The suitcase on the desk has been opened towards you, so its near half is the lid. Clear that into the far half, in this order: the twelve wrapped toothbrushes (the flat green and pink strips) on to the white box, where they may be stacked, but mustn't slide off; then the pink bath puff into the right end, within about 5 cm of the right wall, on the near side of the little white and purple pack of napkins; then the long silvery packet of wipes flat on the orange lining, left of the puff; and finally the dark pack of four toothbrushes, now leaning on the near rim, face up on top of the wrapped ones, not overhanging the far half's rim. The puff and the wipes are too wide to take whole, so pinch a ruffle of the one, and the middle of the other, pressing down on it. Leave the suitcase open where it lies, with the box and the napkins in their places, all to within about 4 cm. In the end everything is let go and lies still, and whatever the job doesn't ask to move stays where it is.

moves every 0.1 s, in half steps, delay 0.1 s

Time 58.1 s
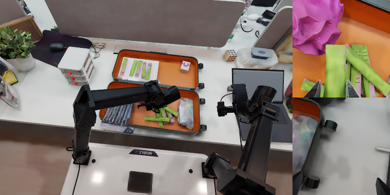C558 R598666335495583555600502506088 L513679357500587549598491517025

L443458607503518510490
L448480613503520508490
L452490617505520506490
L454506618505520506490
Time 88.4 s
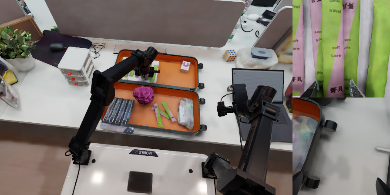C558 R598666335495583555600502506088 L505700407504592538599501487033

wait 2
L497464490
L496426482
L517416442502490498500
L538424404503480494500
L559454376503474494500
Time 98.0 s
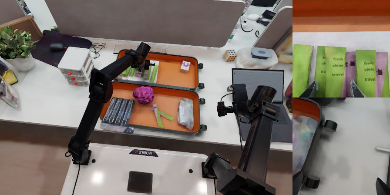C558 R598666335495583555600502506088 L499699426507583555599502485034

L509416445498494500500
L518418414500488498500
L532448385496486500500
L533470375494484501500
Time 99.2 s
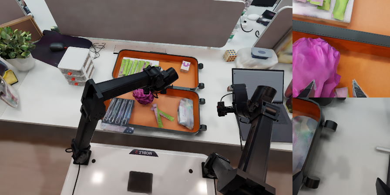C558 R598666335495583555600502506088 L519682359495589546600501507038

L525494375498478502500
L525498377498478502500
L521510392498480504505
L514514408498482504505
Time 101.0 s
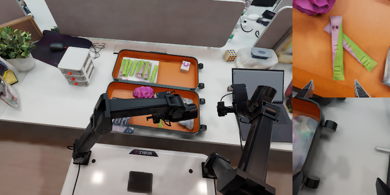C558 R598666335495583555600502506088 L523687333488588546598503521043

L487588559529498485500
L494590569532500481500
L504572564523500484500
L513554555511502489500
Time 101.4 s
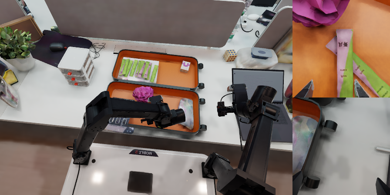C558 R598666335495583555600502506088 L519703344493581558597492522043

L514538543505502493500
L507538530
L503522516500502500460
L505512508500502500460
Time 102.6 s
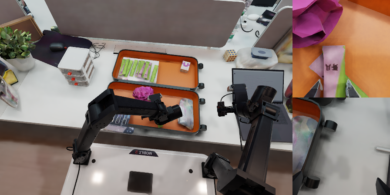C558 R598666335495583555600502506088 L520704349493580559597493521026

L502442500
L500474498
L500494496
L502494498
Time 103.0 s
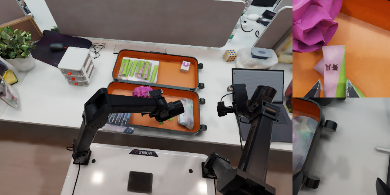C558 R598666335495583555600502506088 L520697349494580559597492521026

L502494498
L502494498
L502494498
L502496500
hold
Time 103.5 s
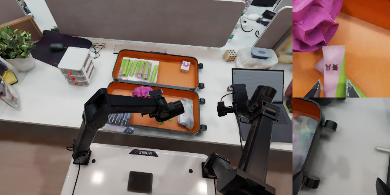C558 R598666335495583555600502506088 L520697349494580559597492521026

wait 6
L495466516500506500490
L489434531498510502490
L474422571496516504490
L460438598495520508490
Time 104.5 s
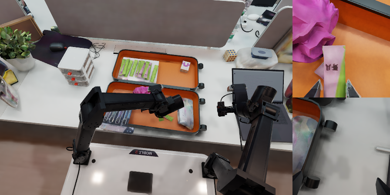C558 R598666335495583555600502506088 L518685358498581558598490516025

L452462615493522511490
L456474618495524510490
L460484620495524508490
L463494622495524507490
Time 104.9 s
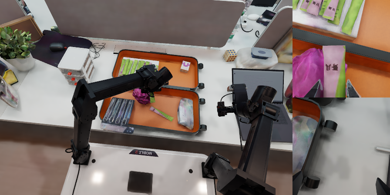C558 R598666335495583555600502506088 L510679378501583556600494507025

L461508622495526507490
L463510624498526504490
L463514626500526504490
L463518626502524504490
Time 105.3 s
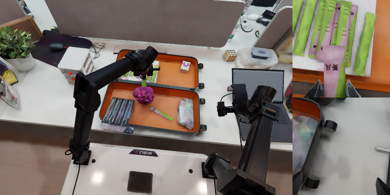C558 R598666335495583555600502506088 L501680402506584554600496495025

L463528624504524504490
L463534622504524502490
L473548599510522499490
L480560574516520499490
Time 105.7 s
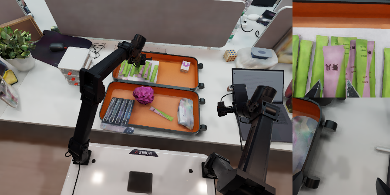C558 R598666335495583555600502506088 L492686425511583555599498485025

L500564540504514502490
L510562521492508505490
L508554503483504508490
L504546496477504510490
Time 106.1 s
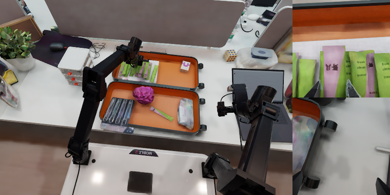C558 R598666335495583555600502506088 L491697430511584553598500480025

L501530494483502508514
L499520492490502505509
L502510496496502500507
L504506500
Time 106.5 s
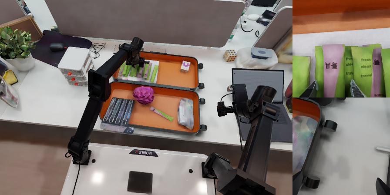C558 R598666335495583555600502506088 L491699429508588547598502479034

L502508500
L502508500
L502504502
L502504502
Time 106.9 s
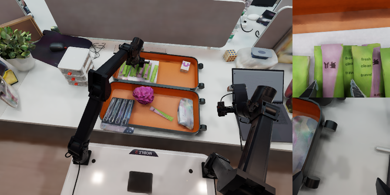C558 R598666335495583555600502506088 L491700429509588547598501479034

hold
hold
hold
hold
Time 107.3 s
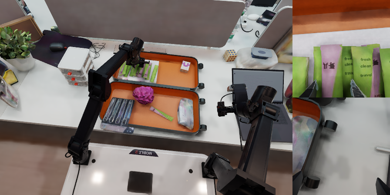C558 R598666335495583555600502506088 L491700429509588547598501479034

hold
L497464492
L496428482
L504422455498522504500
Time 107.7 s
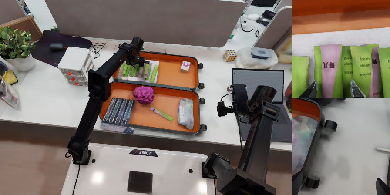C558 R598666335495583555600502506088 L491696429509588547598501479034

L514432432495544507500
L527450417493562509500
L530468411493568509500
L532478405493570511500
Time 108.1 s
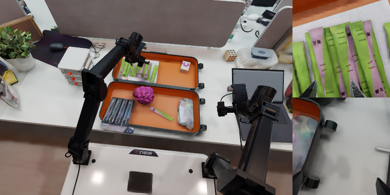C558 R598666335495583555600502506088 L495687412520591536583503444034

L534478407493572509500
L534478405493572509504
L530482403493572509500
L529486401495572507500
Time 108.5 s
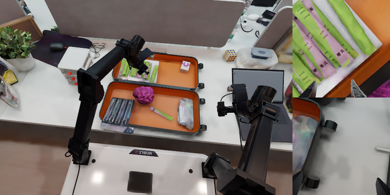C558 R598666335495583555600502506088 L500684398528594522555503417037

L531486399494572503500
L533486399496572496500
L533486397497572492500
L533488397497572490500
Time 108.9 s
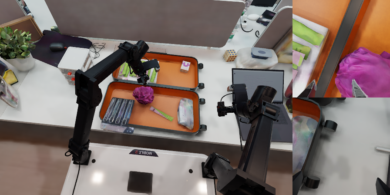C558 R598666335495583555600502506088 L506683377535594503508500400037

L533490397497572488500
L533494395497572488505
L531496395497570488505
L528502407497564490500
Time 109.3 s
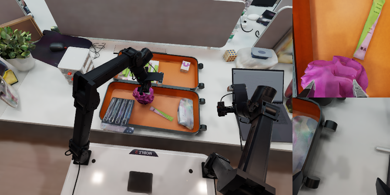C558 R598666335495583555600502506088 L512683362539591488470500405041

L523508420495556490500
L510504451495534494500
L502500476496514498500
L499498490
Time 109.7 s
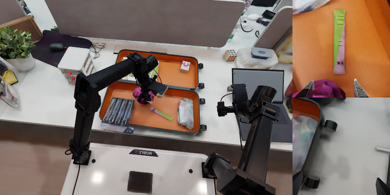C558 R598666335495583555600502506088 L514684353538590478448501414042

L499498490
L499498490
L499498490
L499498492
L499498494
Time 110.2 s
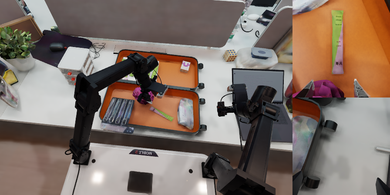C558 R598666335495583555600502506088 L514684352537590477448499414042

hold
hold
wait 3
L519532492500502498500
L537566485498502496500
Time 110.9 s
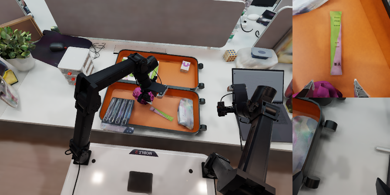C558 R598666335495583555600502506088 L515685351537590476448499415042

L554592479497502494500
L559600481499500492500
L551584485501498494500
L543568490
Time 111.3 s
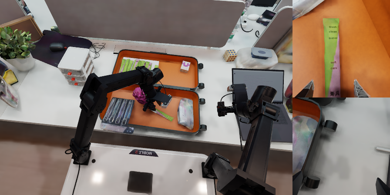C558 R598666335495583555600502506088 L523703345539588473446498416042

L530548495
L522540496
L512524501502498500460
L506512503502498500460
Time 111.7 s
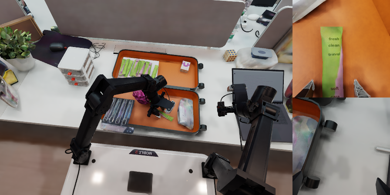C558 R598666335495583555600502506088 L528709344541588474447500415027

L500508504500500500471
L500508504500500500475
L500508502500500502475
L500508504500498502475
L500488504
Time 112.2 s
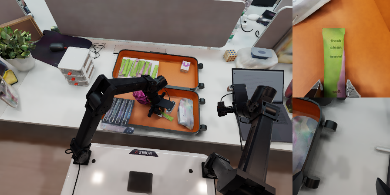C558 R598666335495583555600502506088 L528709344541587474447500415026

L498468502
L498442502
L498422502
L498442502
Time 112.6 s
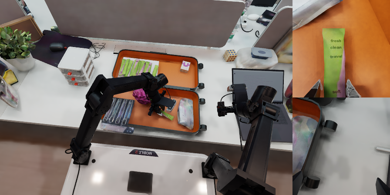C558 R598666335495583555600502506088 L528700345541588474447500415026

L496474498
L496494498
L498494500
L498494500
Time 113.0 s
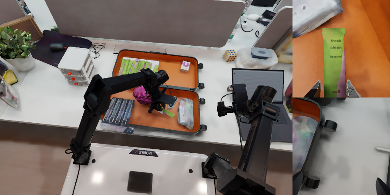C558 R598666335495583555600502506088 L528699344540588474447499415026

L498494500
L500494500
L500494500
L500494500
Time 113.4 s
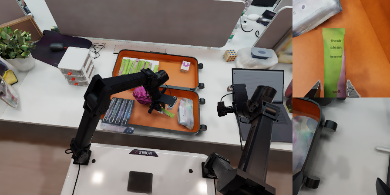C558 R598666335495583555600502506088 L528699344540588474447499415026

L500496502
hold
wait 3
L497462506500482502490
L493424515500462504490
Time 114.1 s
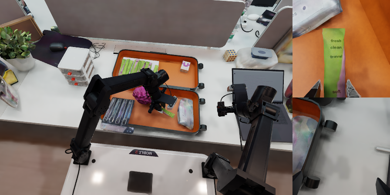C558 R598666335495583555600502506088 L527695345541588477453499412026

L480394542503444506490
L465396563501434508490
L443424587499430510490
L431446604497428512490
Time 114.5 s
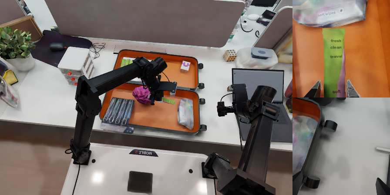C558 R598666335495583555600502506088 L523677356544590494485501401026

L428472613497428512490
L428488617499430510490
L430508615499430508490
L430514617500430504490
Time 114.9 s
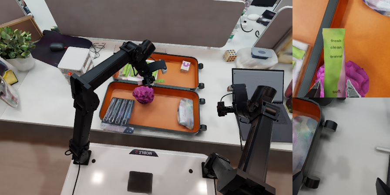C558 R598666335495583555600502506088 L509672378537592513530501404026

L432520618502430498490
L434524620506430495490
L436530620507430493490
L438534620509430493490
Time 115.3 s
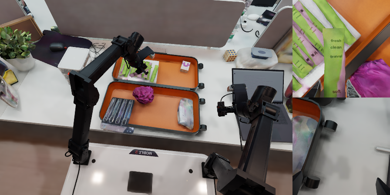C558 R598666335495583555600502506088 L495677402527591531572503430025

L438542618509430493490
L438548616509430493490
L447558599507436493490
L455566582507440493490
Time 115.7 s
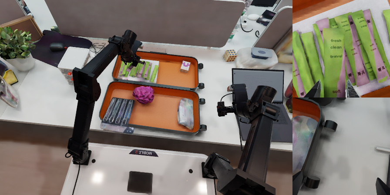C558 R598666335495583555600502506088 L484687421514589543594502465025

L478570548506464495490
L492568525506484497490
L501556512
L501542510
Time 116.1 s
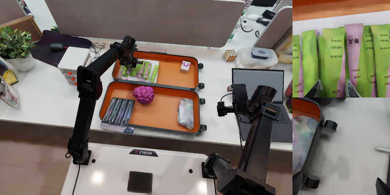C558 R598666335495583555600502506088 L482698424510589545597501475025

L501520512504498500514
L501508508504498500509
L501504508502498500507
L499504506
